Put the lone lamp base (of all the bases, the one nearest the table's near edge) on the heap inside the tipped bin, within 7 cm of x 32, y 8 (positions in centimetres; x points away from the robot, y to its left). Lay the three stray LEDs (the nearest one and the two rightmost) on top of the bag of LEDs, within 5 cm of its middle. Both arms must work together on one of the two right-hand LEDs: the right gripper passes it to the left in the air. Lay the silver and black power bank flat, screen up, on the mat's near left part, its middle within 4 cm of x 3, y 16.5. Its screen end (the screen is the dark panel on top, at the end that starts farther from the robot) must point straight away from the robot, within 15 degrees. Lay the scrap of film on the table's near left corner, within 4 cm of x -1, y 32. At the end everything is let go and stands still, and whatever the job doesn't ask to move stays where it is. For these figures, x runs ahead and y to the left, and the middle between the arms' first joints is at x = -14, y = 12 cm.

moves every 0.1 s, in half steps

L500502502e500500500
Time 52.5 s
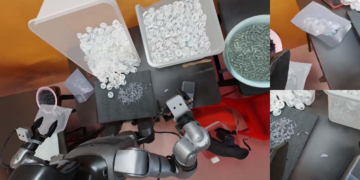C578 R503627248455561565584504554080e516620184 L366630218511559580599498488080e382627156

L501508506e500502502
L506516513498504498500e499504506
L512526520496506499500e499506508
L515534528494508499500e498508511
L518542533494510499500e499510514
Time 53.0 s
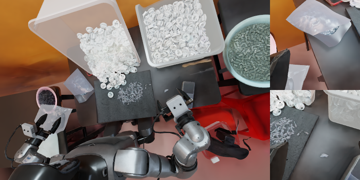C578 R503627248455561565584504554080e516620184 L368635221515561578599496485080e382628158

L527548538494512499500e501512516
L534554541494514499500e501514518
L543556545494516501500e502514520
L550558548494518501500e502516522
L562558548494520501500e502516522
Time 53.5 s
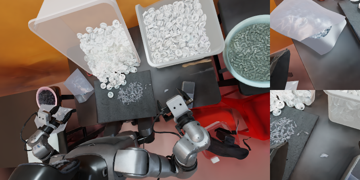C578 R503627248455561565584504554080e516620184 L375645230522564574597494476080e382631161

L572558546496520503500e504516522
L579556544498522502500e504516522
L587550541500524502500e504516524
L592544538502524502500e505516526
L597540531502524502500e506514523
